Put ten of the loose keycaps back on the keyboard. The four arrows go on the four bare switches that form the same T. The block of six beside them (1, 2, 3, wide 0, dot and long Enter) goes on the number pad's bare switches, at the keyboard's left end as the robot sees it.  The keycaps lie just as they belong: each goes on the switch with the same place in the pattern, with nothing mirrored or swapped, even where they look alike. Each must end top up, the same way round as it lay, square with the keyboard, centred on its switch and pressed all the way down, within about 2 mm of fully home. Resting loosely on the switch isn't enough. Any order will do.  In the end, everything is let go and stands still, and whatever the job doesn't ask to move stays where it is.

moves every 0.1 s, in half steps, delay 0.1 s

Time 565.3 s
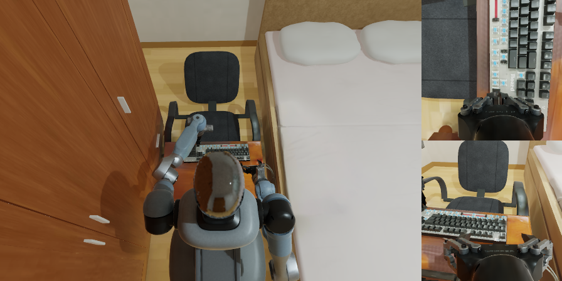C562 R555846399486560579599502516104e573791249 L474869437494600502502502400014e443781353

L501502504
Le491490507
Le491492507
L494498503
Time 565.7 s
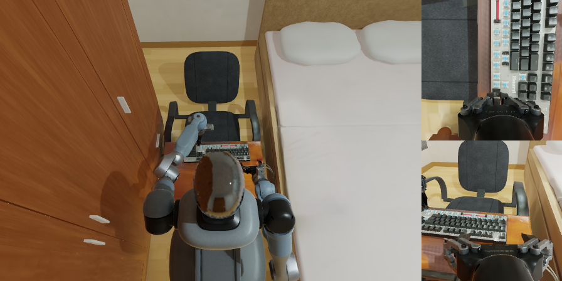C562 R555846399486560579599502516104e573791249 L475870437495600502502502400014e444780354

hold
hold
hold
hold
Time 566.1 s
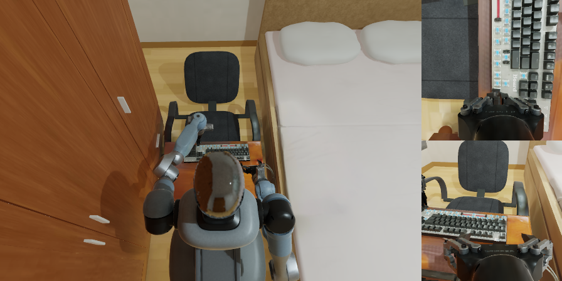C562 R555846399486560579599502516104e573791249 L474870437494600502502502400014e444779355

hold
hold
L498502498
L497506496500502498500
L500508498
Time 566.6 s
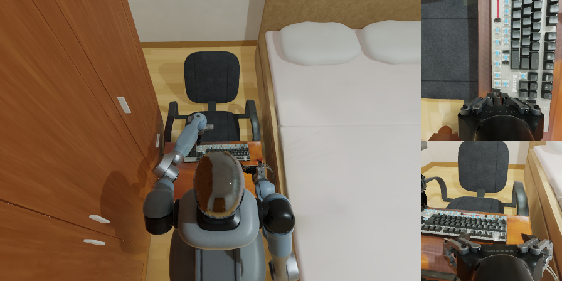C562 R555846399486560579599502516104e573791249 L474870437495600502502502400014e443779355

L500508498e489492506
L502506498e487488510
L500506498
L502508498
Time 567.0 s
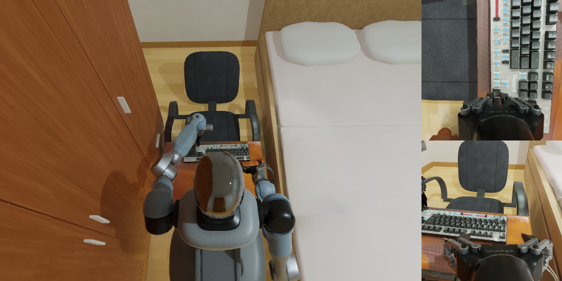C562 R555846399486560579599502516104e573791249 L474871437495600502501502400014e441778355

L502510498
L504510497
L504510497e493490507
L502506498e493490507
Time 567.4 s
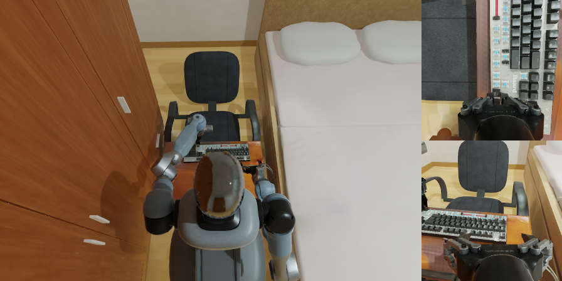C562 R555846399486560579599502516104e573791249 L474872437495600502502502400014e441778356

hold
L502504498
L502504498
L502504498
L502502498
L502502498
L502504498
L502502498e502500502
L500500500e502500502
Le502500502
Le502500502
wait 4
L500500500500500500514
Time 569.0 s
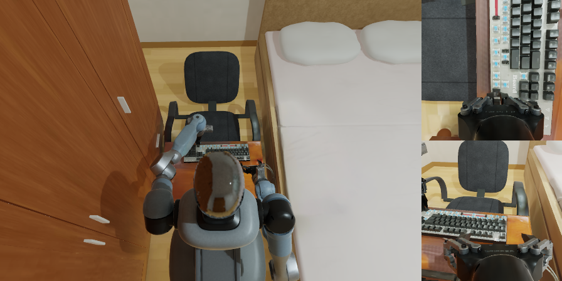C562 R555846399486560579599502516104e573791249 L474872437495600502501502400014e440777356

L500500500500500500507
hold
hold
hold
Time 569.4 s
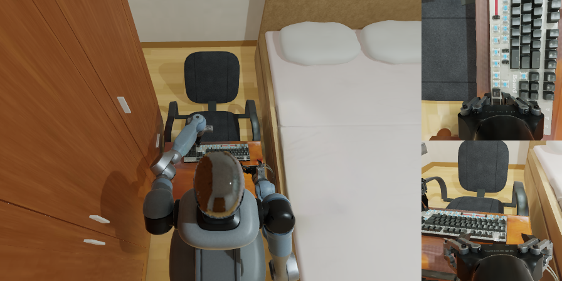C562 R555846399486560579599502516104e573791249 L474873437495600502501502400022e440777356

hold
L500494500
L500490500
L500482500
L498478498
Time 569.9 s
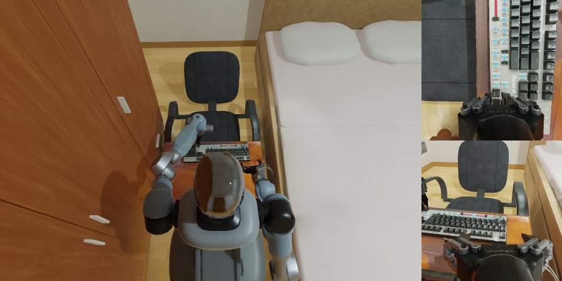C562 R555846399486560579599502516104e573791249 L474871437495600502501502400021e439777356

L502472475512496502500e441514471
L508468450527490504500e413534437
L514480447523496502500
L523482442516502499500
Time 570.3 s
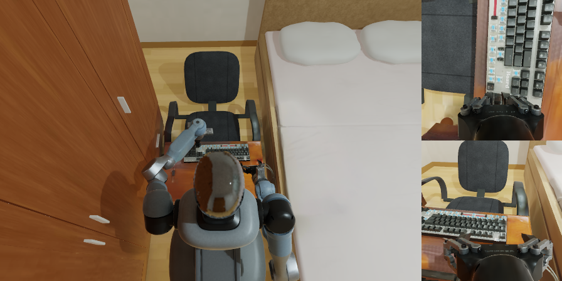C562 R555846399486560579599502516104e573791249 L475866429493599513506513401021e430783346

L511476440516498498500
L517482418513496494500
L515486443509498494500
L514490445507500495500
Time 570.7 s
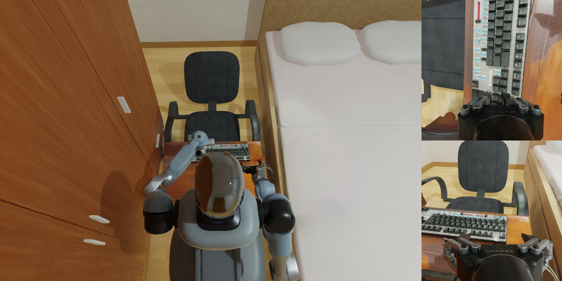C562 R555846399486560579599502516104e573791249 L475863419492597522507522403021e428793330

L499490439508502497500
L499494419506502497500
L498494448e507524428
L502500447501502496500
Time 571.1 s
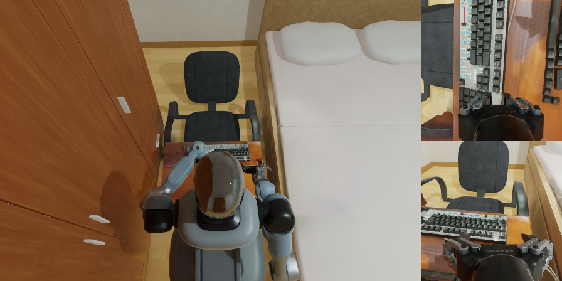C562 R555846399486560579599502516104e573791249 L475862408493596527507527404021e427798315

L496506438
L488510423502504498500e501514407
L494506448e524516421
L498516448497500496500
